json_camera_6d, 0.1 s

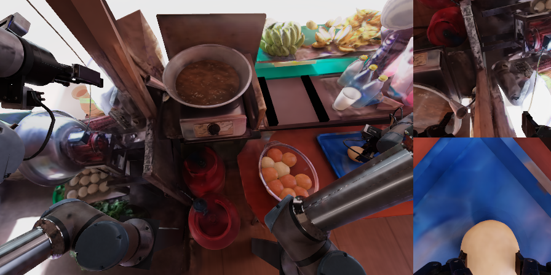R 721 79 835, 5 46 89, 61 -71 34, 57. L -317 -144 463, 9 -4 100, -99 -7 8, 87. Camera 843, -5 -46 -89
{"right": {"position": [0.721, 0.079, 0.835], "rotation": [-0.788, -0.528, 0.317, 0.614, -0.715, 0.335], "gripper": 0.057}, "left": {"position": [-0.317, -0.144, 0.463], "rotation": [-0.071, 0.996, 0.045, -0.994, -0.074, 0.083], "gripper": 0.087}}

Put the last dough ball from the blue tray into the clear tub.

{"right": {"position": [0.719, 0.076, 0.827], "rotation": [-0.789, -0.528, 0.315, 0.613, -0.714, 0.338], "gripper": 0.058}, "left": {"position": [-0.317, -0.144, 0.463], "rotation": [-0.070, 0.996, 0.045, -0.994, -0.074, 0.083], "gripper": 0.088}}
